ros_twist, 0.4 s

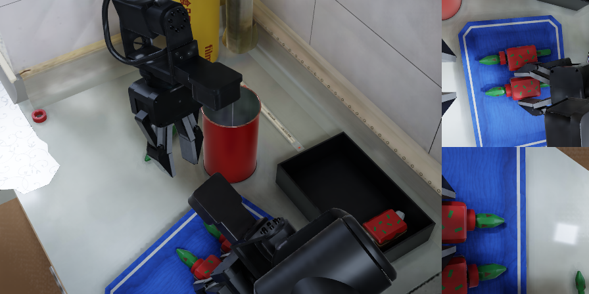R 320 -30 38, -16 54 -83, 96 29 0, 49. L 335 92 157, -6 -29 -96, -98 -17 11, 32. Camera 90 -409 829, 35 55 -76, 85 -53 0

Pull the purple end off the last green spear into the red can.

right_twist: {linear: {x: 0.011, y: -0.026, z: 0.041}, angular: {x: -0.01, y: 0.01, z: -0.01}}
right_gripper: {position: 0.057}
left_twist: {linear: {x: -0.005, y: 0.022, z: 0.001}, angular: {x: 0.13, y: -0.09, z: -0.09}}
left_gripper: {position: 0.033}
